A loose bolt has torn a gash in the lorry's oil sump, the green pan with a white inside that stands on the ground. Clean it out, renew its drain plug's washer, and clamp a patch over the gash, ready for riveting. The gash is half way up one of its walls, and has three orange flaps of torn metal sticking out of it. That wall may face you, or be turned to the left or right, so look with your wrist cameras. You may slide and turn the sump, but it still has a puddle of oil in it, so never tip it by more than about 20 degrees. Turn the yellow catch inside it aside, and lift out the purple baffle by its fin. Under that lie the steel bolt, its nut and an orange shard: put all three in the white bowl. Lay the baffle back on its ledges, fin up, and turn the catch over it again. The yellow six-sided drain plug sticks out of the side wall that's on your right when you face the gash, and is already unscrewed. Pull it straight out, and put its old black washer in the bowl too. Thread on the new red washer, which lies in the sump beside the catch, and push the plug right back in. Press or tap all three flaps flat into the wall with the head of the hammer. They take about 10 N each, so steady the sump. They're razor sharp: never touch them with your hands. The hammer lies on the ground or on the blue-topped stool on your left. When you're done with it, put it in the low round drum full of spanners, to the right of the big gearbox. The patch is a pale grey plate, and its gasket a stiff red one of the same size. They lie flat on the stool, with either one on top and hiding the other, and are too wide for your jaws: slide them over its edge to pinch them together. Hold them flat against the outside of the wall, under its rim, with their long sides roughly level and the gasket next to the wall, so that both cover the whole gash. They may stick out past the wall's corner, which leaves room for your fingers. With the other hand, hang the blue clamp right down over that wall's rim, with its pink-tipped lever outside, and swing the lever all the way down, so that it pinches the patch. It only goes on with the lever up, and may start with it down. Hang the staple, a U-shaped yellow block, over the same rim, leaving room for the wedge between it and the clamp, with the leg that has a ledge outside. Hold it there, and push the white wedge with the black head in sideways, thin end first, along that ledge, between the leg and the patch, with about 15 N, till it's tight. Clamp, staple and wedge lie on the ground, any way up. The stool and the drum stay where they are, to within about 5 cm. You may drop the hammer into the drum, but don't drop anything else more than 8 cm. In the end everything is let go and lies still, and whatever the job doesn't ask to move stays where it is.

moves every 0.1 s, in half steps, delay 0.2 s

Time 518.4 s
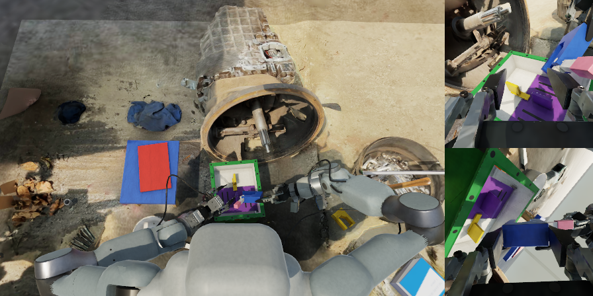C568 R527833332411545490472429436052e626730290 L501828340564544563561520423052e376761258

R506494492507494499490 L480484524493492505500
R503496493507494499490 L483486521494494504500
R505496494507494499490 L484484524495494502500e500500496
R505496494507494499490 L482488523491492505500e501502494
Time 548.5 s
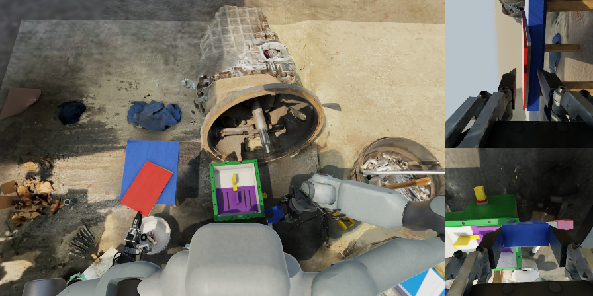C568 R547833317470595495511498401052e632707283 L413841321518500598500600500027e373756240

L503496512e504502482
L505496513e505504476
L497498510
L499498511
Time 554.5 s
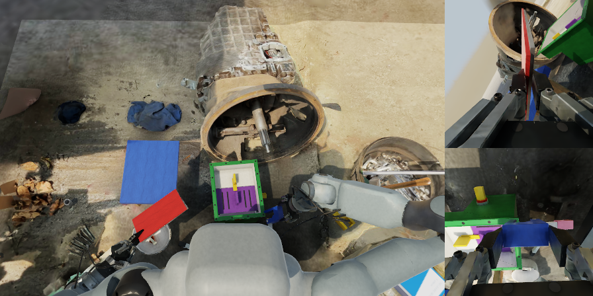C568 R547833317470595495511498401052e632707283 L425823299567506574540581458008e367731221

L517508488490504497493
L518514486484504497493e488484530
L521514484482504496493e487482536
L526514483484506497493
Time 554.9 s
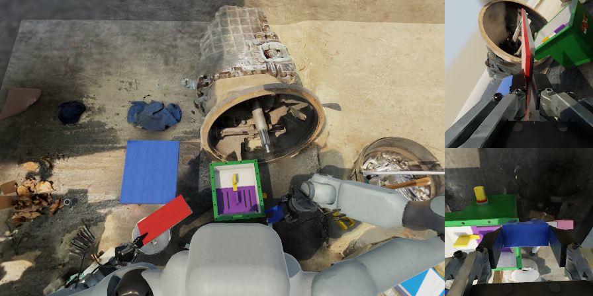C568 R547833317470595495511498401052e632707283 L427825297568511572540577450008e365729224

L519508489490504497493
L518508491490504497493
L520514490486504498493
L524514487484504497493e493490528
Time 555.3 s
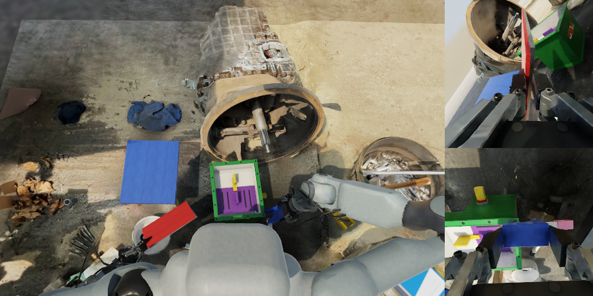C568 R547833317470595495511498401052e632707283 L431829294571519568539570441008e364727230

L524512487484506497493e492492530
L519508489488504497493
L519508493490504497493
L522514491487504496493
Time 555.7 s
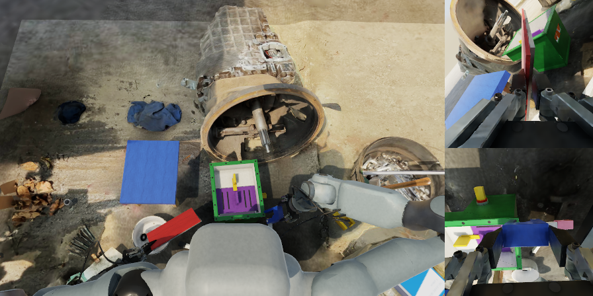C568 R547833317470595495511498401052e632707283 L434831292572524565539564433008e363726233

L524512492485504495493
L525512490484506497493e497498516
L521506493490506497493
L521508497491504496493
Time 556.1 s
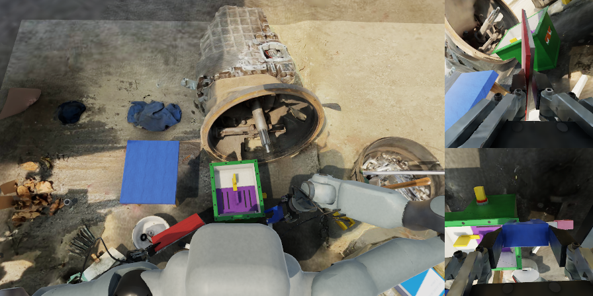C568 R547833317470595495511498401052e632707283 L439835289575530559537554425008e363726234

L525514494487504496493
L527512495487504496493
L529512496487506496493
L526510497488506497493
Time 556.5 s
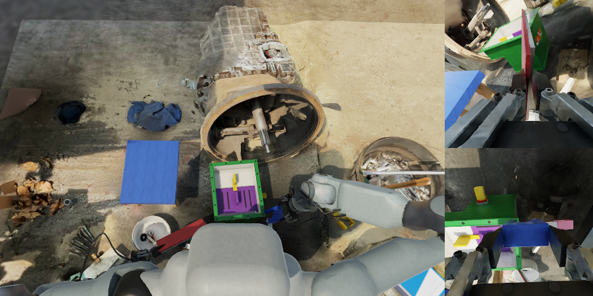C568 R547833317470595495511498401052e632707283 L442838288577533554536547420008e362726235

L527508500489504495493
L529512500489504495493
L529512500489506495493e501516507
L528512502489506495493e502514510
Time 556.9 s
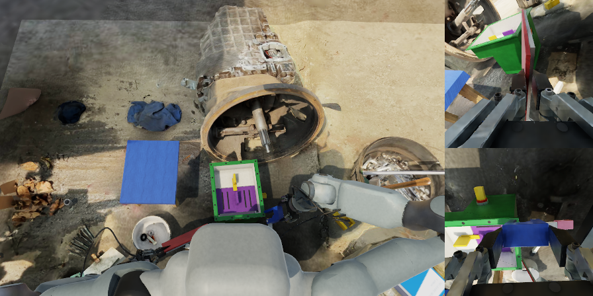C568 R547833317470595495511498401052e632707283 L447842287580537548534538414008e363728236

L528514502488506497493
L521510501492504498493
L522506504495504497493
L526510506493504497493
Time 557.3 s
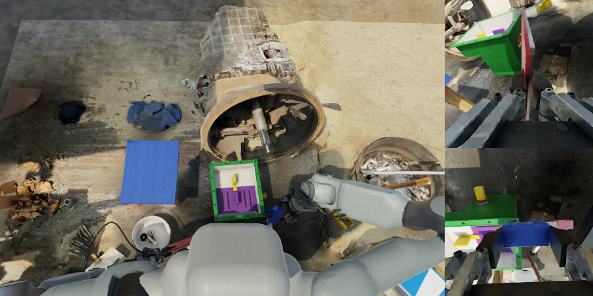C568 R547833317470595495511498401052e632707283 L451845288582539542532531410008e363731237

L529512509491504496493
L527512509491506496493
L527512509494506495493
L526512510493504497493
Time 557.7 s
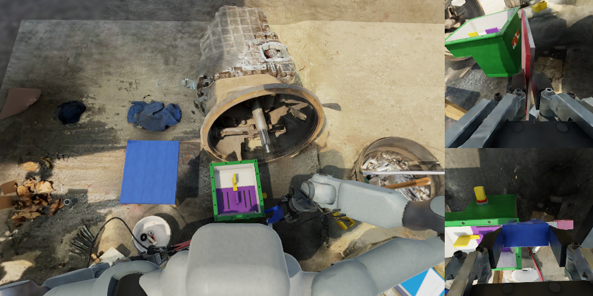C568 R547833317470595495511498401052e632707283 L456847289584540537529524407008e364735236

L525512508493504497493
L525510512494504495493
L524510514495504496493
L524510516496506498493
